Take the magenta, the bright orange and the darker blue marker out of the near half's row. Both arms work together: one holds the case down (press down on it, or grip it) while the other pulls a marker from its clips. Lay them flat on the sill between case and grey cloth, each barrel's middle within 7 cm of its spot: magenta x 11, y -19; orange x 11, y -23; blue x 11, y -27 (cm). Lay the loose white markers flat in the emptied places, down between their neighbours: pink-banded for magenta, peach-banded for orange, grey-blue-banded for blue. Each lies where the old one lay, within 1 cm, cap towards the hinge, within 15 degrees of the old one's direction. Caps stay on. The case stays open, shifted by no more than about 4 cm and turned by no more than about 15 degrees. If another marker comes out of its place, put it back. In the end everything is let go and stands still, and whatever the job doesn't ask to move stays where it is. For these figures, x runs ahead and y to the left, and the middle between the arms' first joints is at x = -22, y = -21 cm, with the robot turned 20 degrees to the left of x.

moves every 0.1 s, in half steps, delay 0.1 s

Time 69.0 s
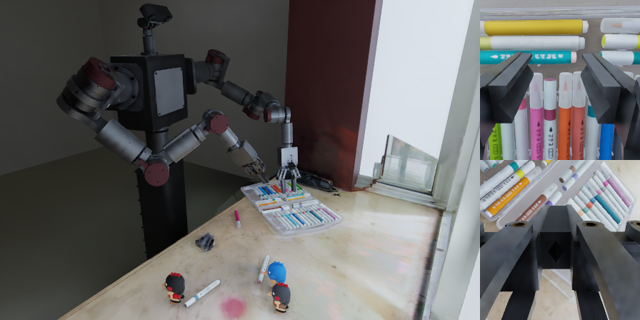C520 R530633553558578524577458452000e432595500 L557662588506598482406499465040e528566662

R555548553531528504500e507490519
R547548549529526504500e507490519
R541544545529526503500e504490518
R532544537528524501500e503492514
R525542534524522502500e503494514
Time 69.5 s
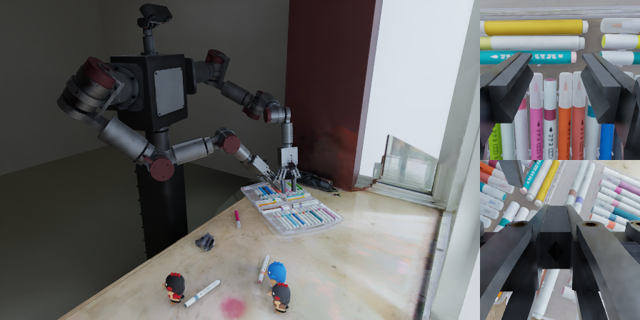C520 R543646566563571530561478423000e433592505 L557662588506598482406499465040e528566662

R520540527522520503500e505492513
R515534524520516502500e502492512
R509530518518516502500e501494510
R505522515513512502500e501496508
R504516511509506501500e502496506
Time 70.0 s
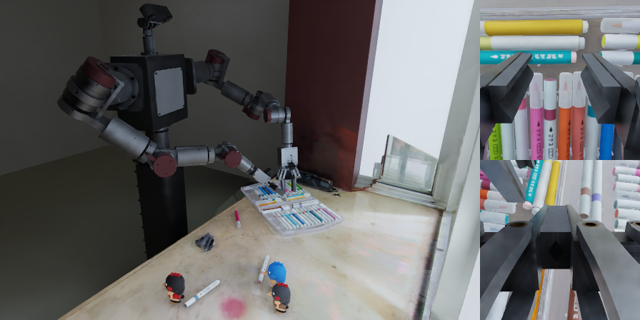C520 R547655572567567532546496411000e434591507 L557662588506598482406499465040e528566662

R503510508506504500500e501498504
R501502502e501500502
hold
hold
hold
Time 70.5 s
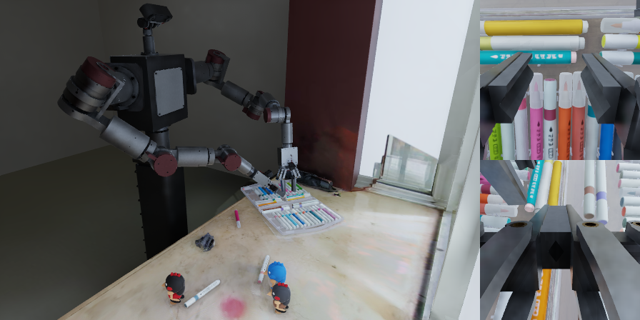C520 R548657573568565533544499410000e434590508 L557662588506598482406499465040e528566662

hold
R500504500 L499500498502500499460
R500504500 L501500497502500499460
R500504500 L501500497500500500474
R501504502 L501502497500500500494
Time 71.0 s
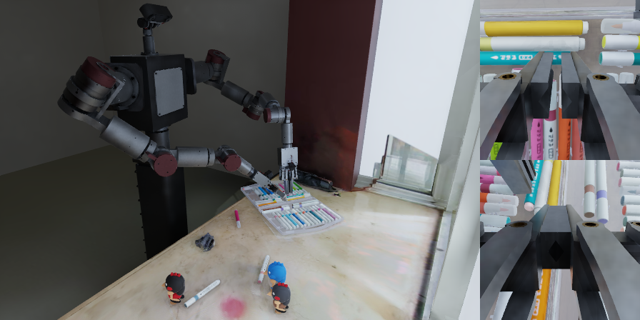C520 R548657573568565533544499410000e434590508 L557662588506598483406500465003e527566661

R501504502
R500504500e509500488
R500504500e510500486 L501500497
R500502500 L501502497
R502502499 L501502497
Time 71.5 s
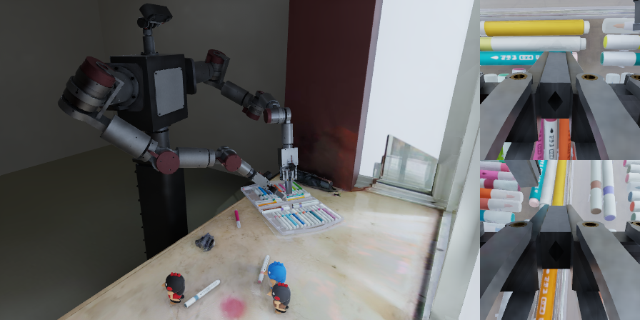C520 R547659574568566533544500410000e435590507 L557662588506598483406500465000e527566660

R500504500
R500504500 L501502497
L501502497499502498500
R501502502
R501504502
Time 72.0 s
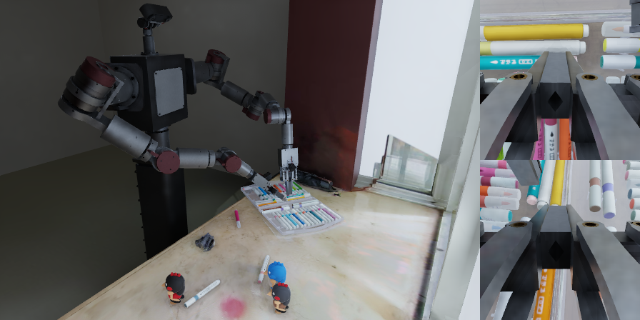C520 R547660574568566533544500410000e435590507 L558662587506598483406500466000e527566660

R501504502e511498490
R500502500e511498488
R502502499
R501504497
R500502500
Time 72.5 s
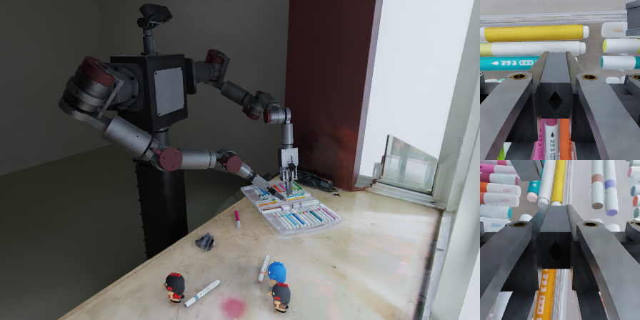C520 R547661574568566533544500410000e436590506 L558662587506598483406500467000e527566660

R498502501
R498504501
R497504499
R497504499
R497504499
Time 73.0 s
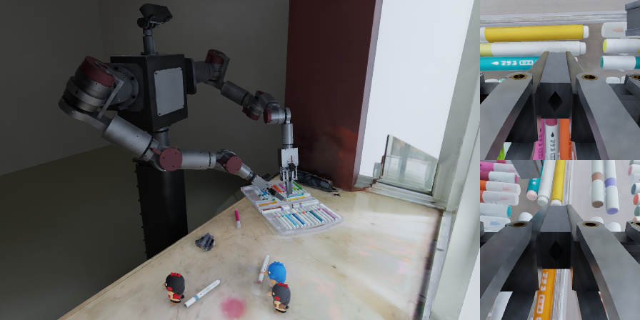C520 R547661574568565533544500410000e436590505 L558662587506598483406500467000e527566660

R497502499e507500491
R497504499e509500490
R501502497
R499502498
R499502498
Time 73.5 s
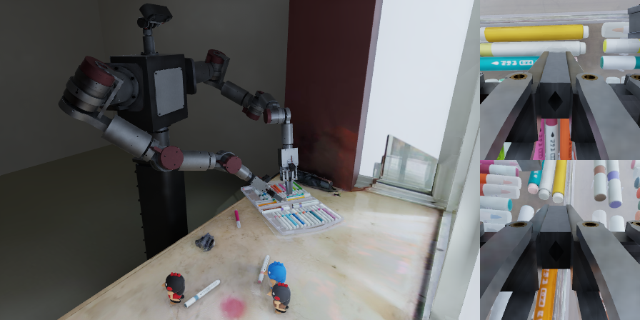C520 R546663574568566533544500410000e437591504 L558662587506598483406500467000e527566660

R499504498
R497504499
R497504499
R497506499
R497504499
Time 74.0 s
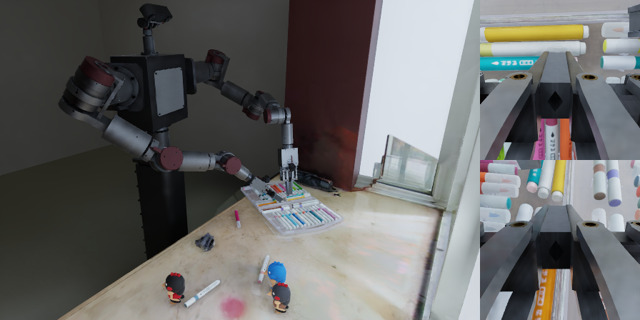C520 R546663574568565533544500410000e436591504 L558662587506598483406500467000e527566660

R497502499
R497504499
R497504499
R496504499e507500491
R496504499e507500489
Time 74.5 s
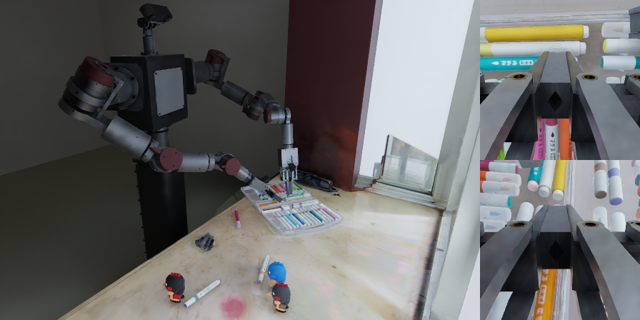C520 R545663574568565534544500410000e436592504 L558662587506598483406500467000e527566660

R500500500
hold
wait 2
R499502498
R497504497
R497506497
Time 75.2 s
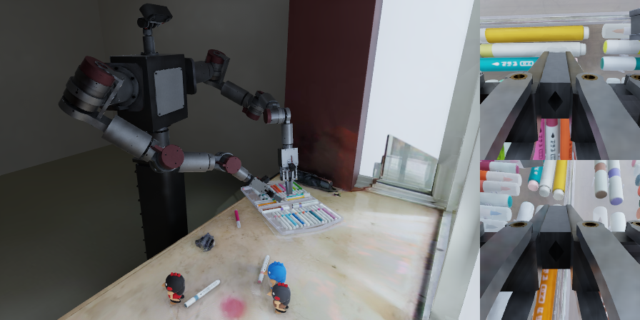C520 R545664574568565534544500410000e437592502 L558662587507598483406500467000e527566660

R497504499
R497504499
R499506496
R498506494
R498506494
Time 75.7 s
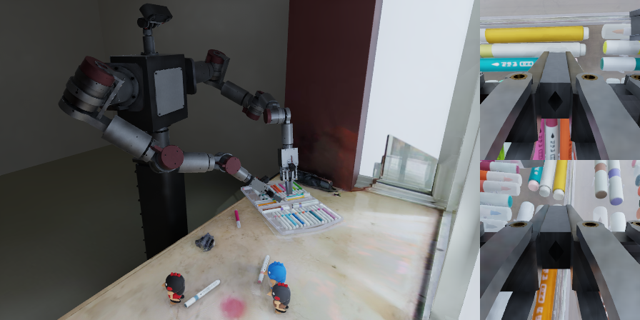C520 R545664574569564534544500410000e436592502 L558662587507598483406500467000e527566660

R498506494
R498506494
R499508492
R497508492
R498506494e505500490
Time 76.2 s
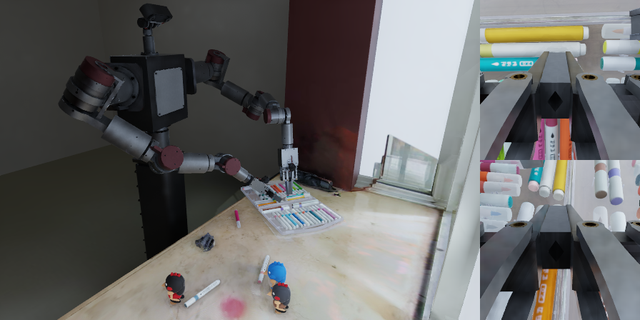C520 R545663574569564535545500411000e437592501 L558662587507598483406500467000e527566660

R498506494e507500489
R500504494
R498506494
R498506494
R498506494
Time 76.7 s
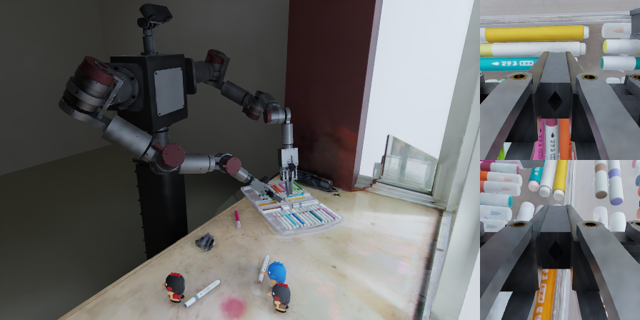C520 R545664574569564535545500411000e437592500 L558662587507598483406500467000e527566660

R498506494
R498506494
R498506494
R498506494
R498506494
R498506494
R498506494 L500502500
R498508494 L500504500
R498506494 L500504500
R498506494 L500504500
R498506494 L500504500
R497506497 L498504501
R496506495 L498506501
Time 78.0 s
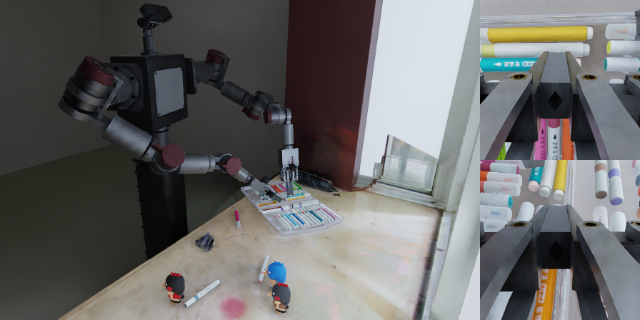C520 R545664574569564535545500411000e437592500 L559663587507598483406501466000e527566660

R498506494 L500506500
R498506494 L500506500
R499506496 L498504501
R499506496 L498504501
R497506497 L500506500
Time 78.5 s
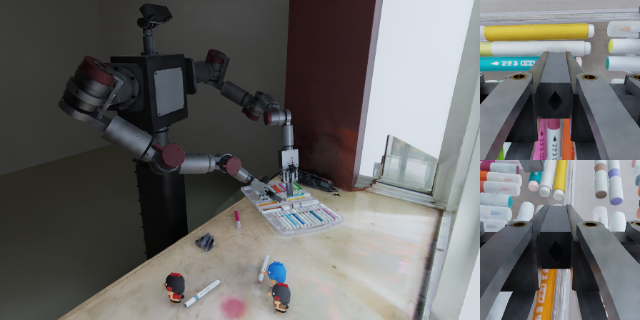C520 R545664574569564535545500411000e437592500 L558664587507598483406501466000e526566660

R496506495 L500506500
R498506494 L498504501
R497506497 L498504501
R497506497 L500506500
R498506494 L500506500
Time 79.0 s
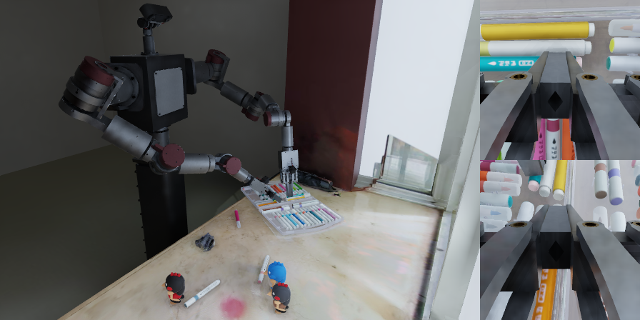C520 R545664573569564534545500411000e437592500 L558665587507598483406501466000e526567660

R499506496 L500500500
R498506494 L500500500
R496506495 L498500501
R497506497 L498498501
R499506496 L499496503
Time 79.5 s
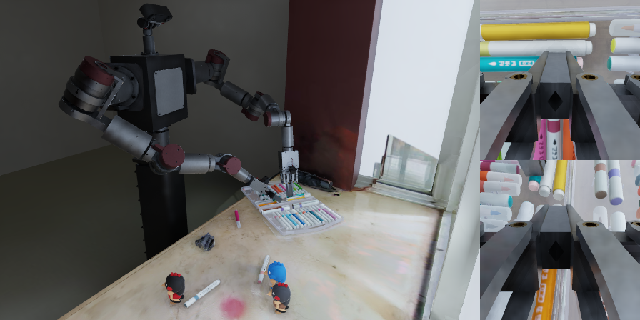C520 R545664573569564534545500411000e437592500 L559665587507598483406501466000e526567659

R497506497
R497506497
R498506494
R496506495
R496506495 L497502503
R498506494 L493504509
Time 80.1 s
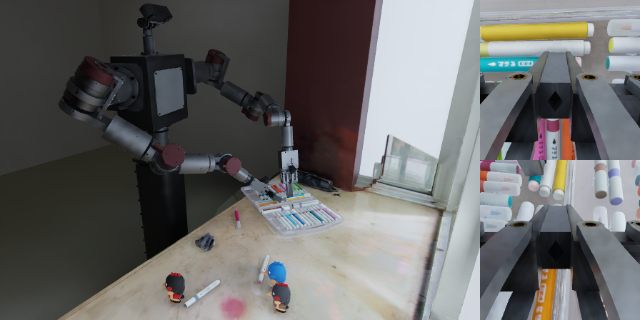C520 R545664573569564534545500411000e437592500 L558665587507598482406501467000e526567660

R498508494 L495504510
R498506494 L497504510
R498506494 L498500505
R496506495 L499498504
R497506497 L498496505
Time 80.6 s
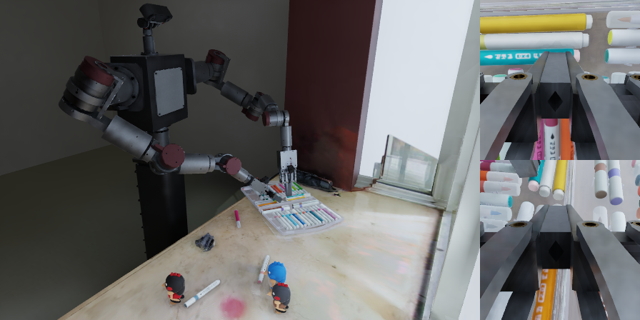C520 R545664573569564535545500411000e437592500 L557665588507598482406501467000e527567662

R498508494 L498494505
R498506494 L500492506
R498506494 L499492504
R498506494 L499490504
R496506495 L499490504
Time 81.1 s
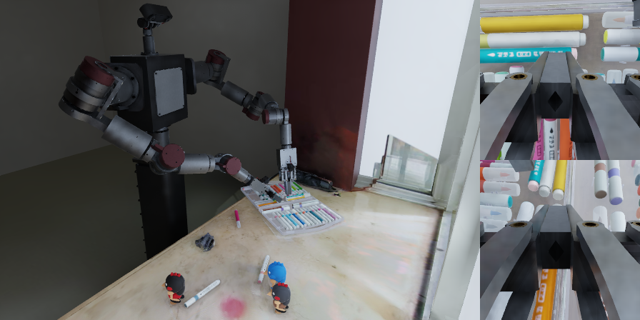C520 R545664573569564535545500411000e437592500 L557663589507598481406500466000e527567664

R498506494 L501494504
R499506496
R499506496
R498506494 L501500497
R496506495 L502500495
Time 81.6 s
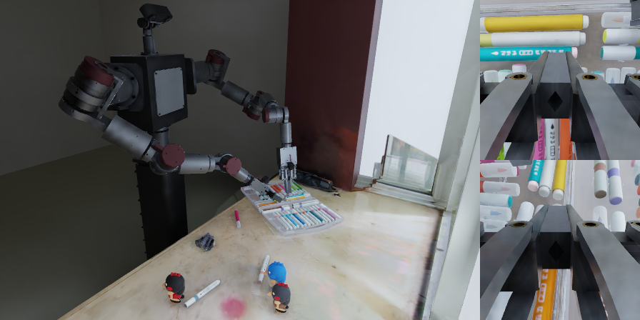C520 R545664573569564535545500411000e437592500 L557662589507598482406501466000e528567664

R498506494 L502500493
R498506494 L501500491
R499506496 L502500493
R498506494e507498491 L502500493
R498506494e507500489 L499498496500500500540
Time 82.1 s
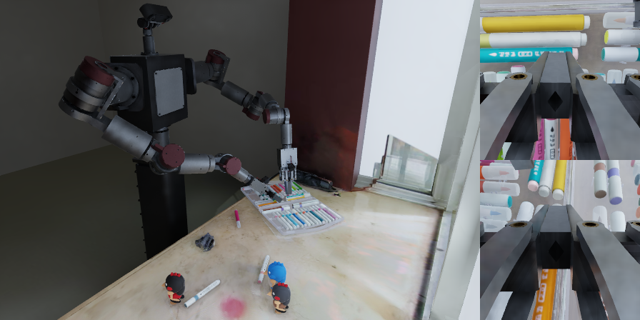C520 R545663574569564535545500411000e437592500 L557663589507598483406500466000e527566662

R500500500500500500500 L500500500500500500540
R500500500500500500500 L500500500500500500531
R495514491 L499498498500500500512
R499502496
R497500497
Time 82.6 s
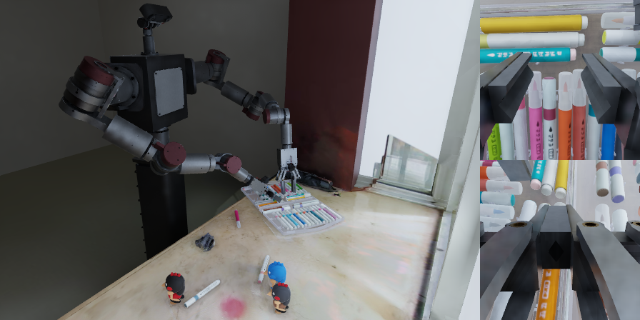C520 R545663574569564535545501411000e438592499 L557663589507598483406500466040e527566662

R497502499
R499504498
L501500496500500500460
L502500493500500500460
L501500491500500500474
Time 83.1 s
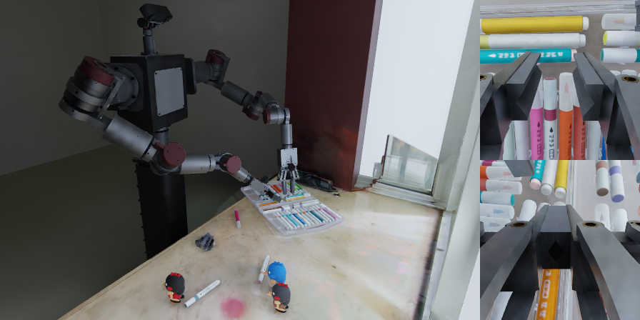C520 R544664574569564535545501410000e438592499 L557663588506598483406500466007e527566661

L502500493500500500493
L502498493
L502498493
L497490492500500500540
L491482493500500500540
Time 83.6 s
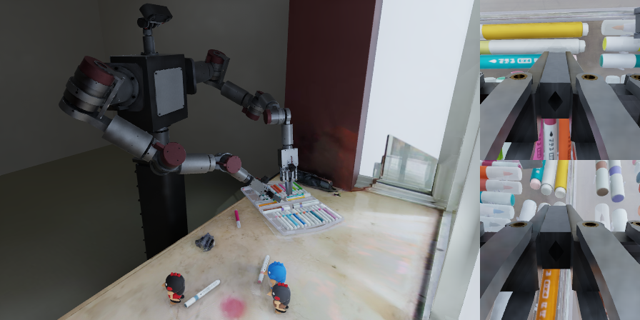C520 R544664574569564535545501410000e438592499 L558662587506598483406500466005e527566659

L494488496500500500531
L499498498500500500512
hold
R499502498
hold
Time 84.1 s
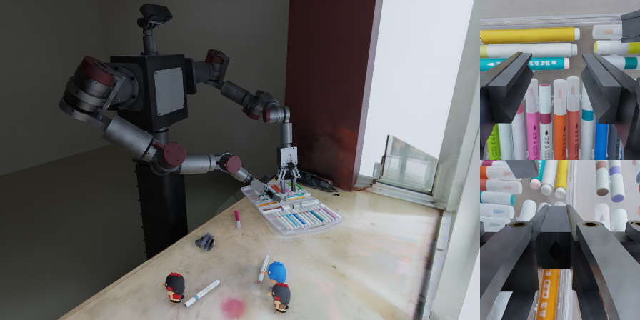C520 R544664574569564535545501410000e438592499 L557661586506598483406500466040e527565660

R497502499
R499502498
R499504496
hold
L499498504486500496484
L497498510476500492484
L499504522480500492491
L498504520482500492500
L498504513480498492500
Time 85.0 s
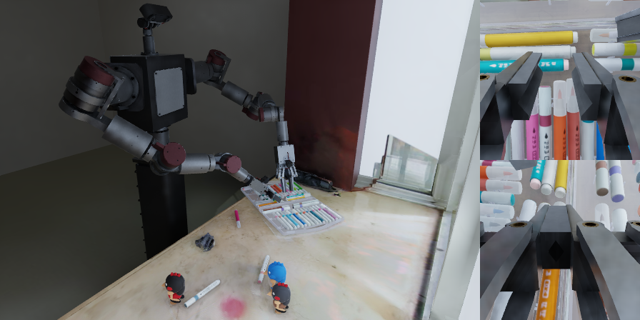C520 R544663573569564535545501410000e438592499 L556659586512594469406501467025e528570675

L497506516483500493500
L498504513485500495500
L498504511486500496500
L498504511488500496500
L498504511490498495500
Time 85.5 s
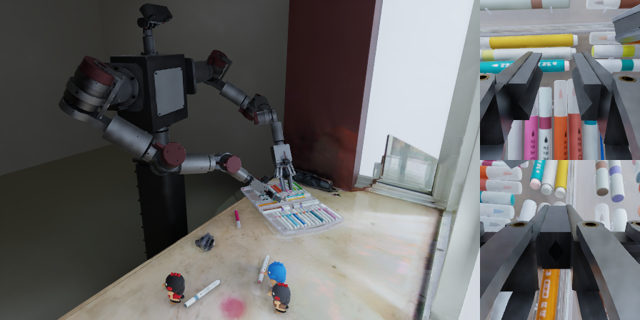C520 R544663573569564535545501410000e438592499 L556659588517587454406501467025e525575690

L497502510490500497500
L496502508490500497500
L498502507490498497500
L498504505493500498500
L498502507493500498500
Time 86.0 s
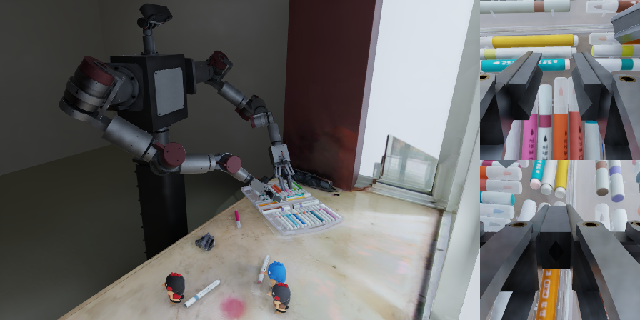C520 R544663573569564535545501410000e438592499 L556659589520582446406501466025e521577699

L498500505490500497500
L496504508490500497500
L496504508490500497500
L496502508490500497500
L496502508490500497500
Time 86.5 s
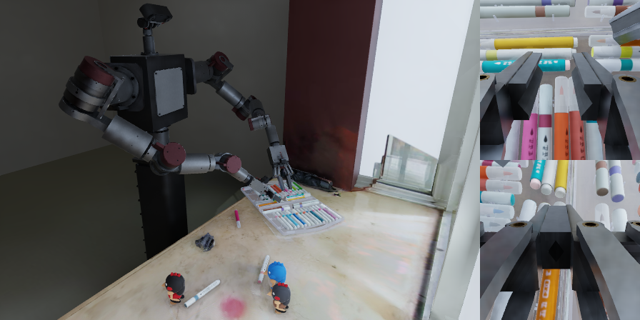C520 R544663573569564535545501410000e438592499 L555658590523576439406501466025e517579705

L496502506490500497500
L498504505
L497504503
hold
hold
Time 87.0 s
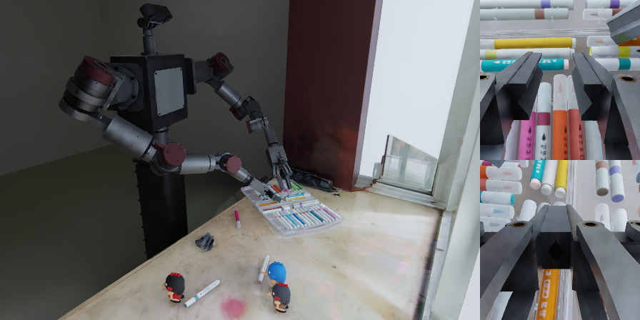C520 R544663573569564535545501410000e438592499 L555659591524572435406501466025e514581708

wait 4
L499502503
L499504503
L499506503
L499504503500498500500
L499504503
L498504501
L498504501
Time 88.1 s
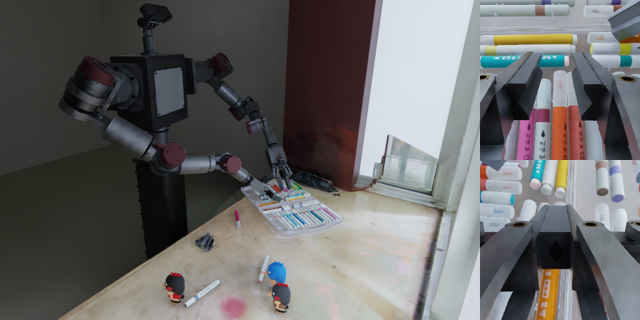C520 R544663573569564535545501410000e438592499 L554659591524572435406501465025e513582709

L498504501
L499504503
L499504503
L496504501502498499500
L498504501
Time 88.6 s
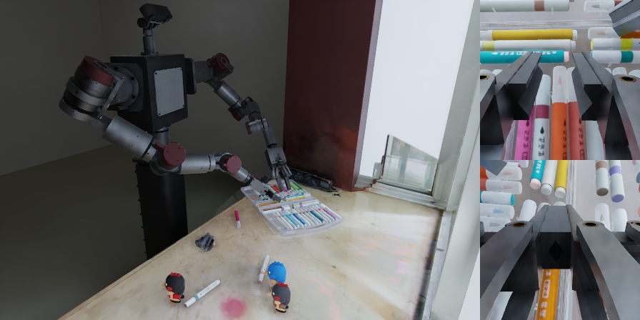C520 R544663573569564535545501410000e438592499 L554660592525572436406501465025e512582709

L498504501
L499504503
L499504503
L498504501
L500504500
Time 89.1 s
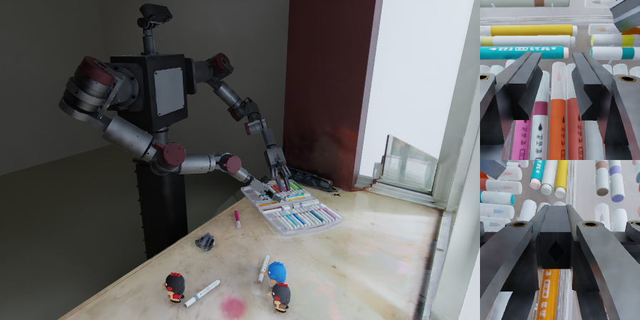C520 R544663573569564535545501410000e438592499 L554661592525573436407501464025e511583709

L500504500
L500504500
L498504501
L498504501
L500506500
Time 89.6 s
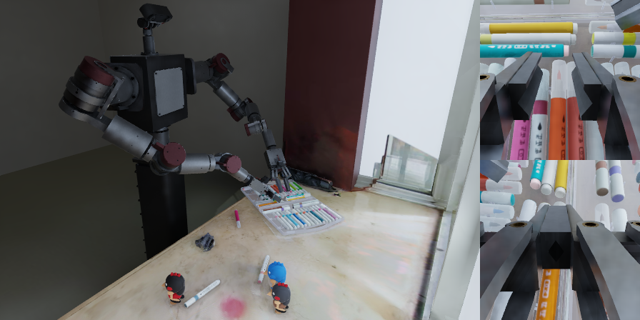C520 R544663573569564535545501410000e438592499 L554662592525573436407501464025e511583709

L500506500
hold
L500504500
L500504500
L500504500
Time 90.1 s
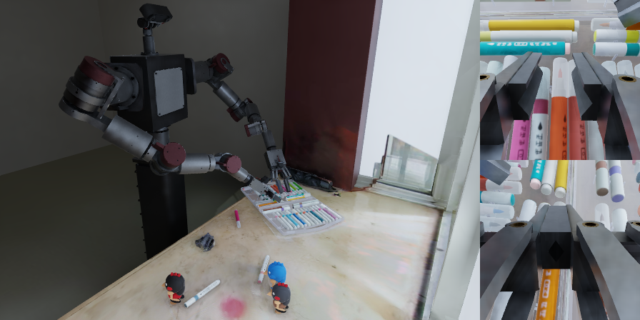C520 R544663573569564535545501410000e438592499 L554663593526573436407501464025e511584708

L500506500
L498506501
L498504501
L500504500
L500504500
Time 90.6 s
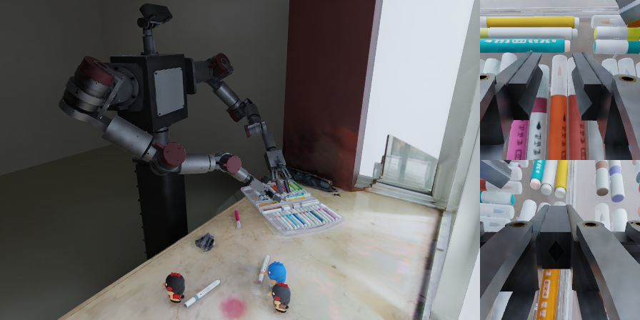C520 R544663573569564535545501410000e438592499 L554664592525572436407501464025e510584708

L500500500
L500500500
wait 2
L500500500500500500491
L500502500500500500491
L500502500500500500478
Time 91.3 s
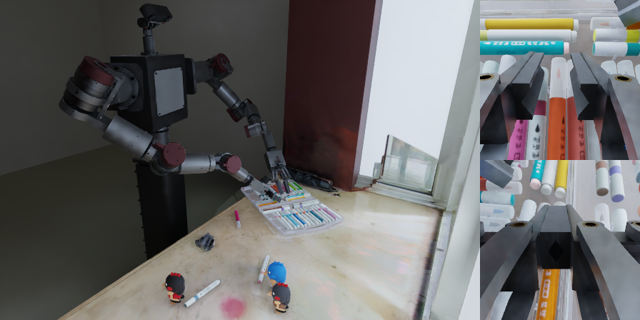C520 R544663573569564535545501410000e438592499 L554664592525572435407501464020e510584708

L500502500500500500482
L501502502500500500489
L501502502500500500489
R499504498 L501502502500500500489
hold
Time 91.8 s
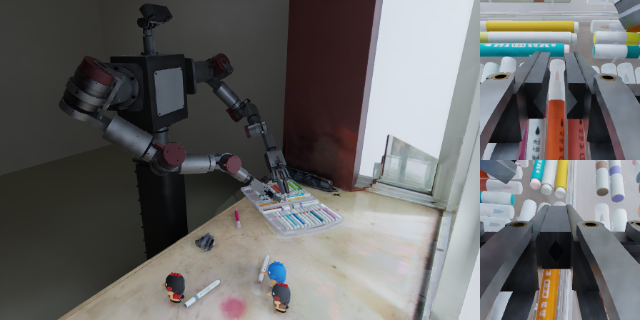C520 R544664573569564535545501410000e438592499 L554664592526571435407500464012e510584708

hold
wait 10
L498498501497500499490
L498494501495500498490
L499496503495500498490
L499496503495500498490
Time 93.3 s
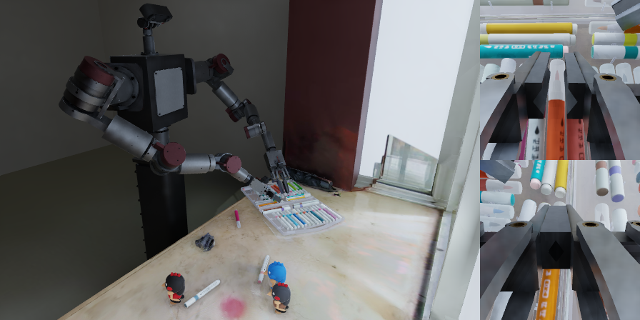C520 R545664573569564535544501410000e438592499 L554663592526570433407501464012e508585710

L499494503493500498490
L499494504493500498490
L498496505493500498490
L497496503492500496490
L497494503492500496490
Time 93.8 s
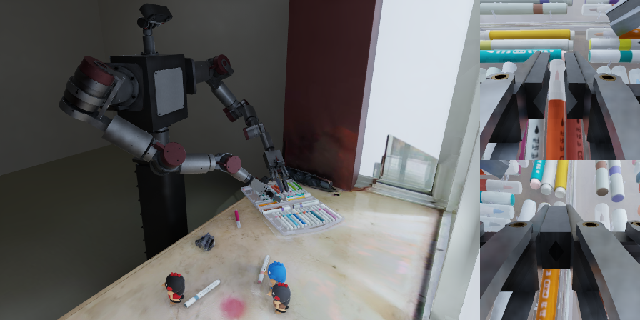C520 R545664573569564535544501410000e438592499 L554662592528564429406501465012e505586713

L497492503490500497490
L499496503
L497502503
hold
hold
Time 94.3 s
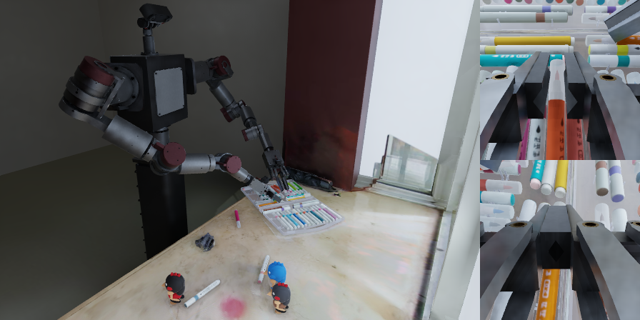C520 R545664573569564535544501410000e438592499 L554660593529560425407501464012e502587715

hold
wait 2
L496486495505500502490
L492472490510500503490
L488442479510500503490
L480414469510500503490
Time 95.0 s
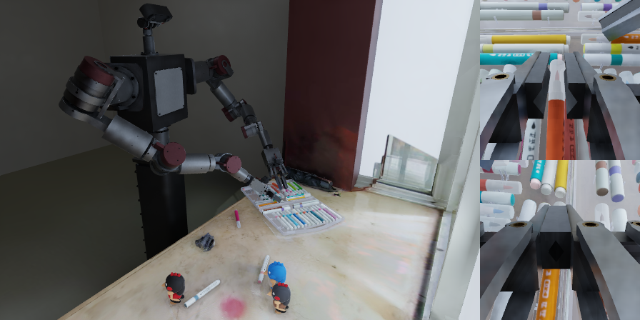C520 R545664573569564535544501410000e438592499 L551657592528565429407500464012e504586714

L479404465509500501490
L480404462507500502490
L480404462508500504490
L480402461510500503490
L491440474
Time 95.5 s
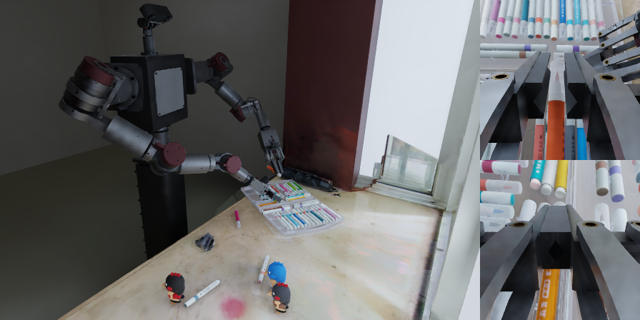C520 R545664573569564535544501410000e438592499 L545634584525572436407500463011e515581705

L499476485
hold
hold
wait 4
R497468499
R497432499
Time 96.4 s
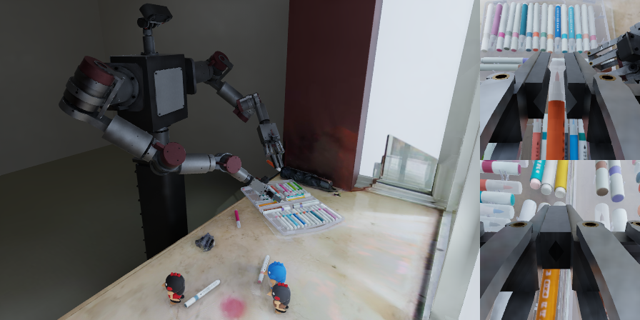C520 R544663573568565534544500410000e438592498 L544628581525572436407501464011e519580700

R498434475500500500528
R495444457500500500528
R492452448500502500521
R493450451
R496474470
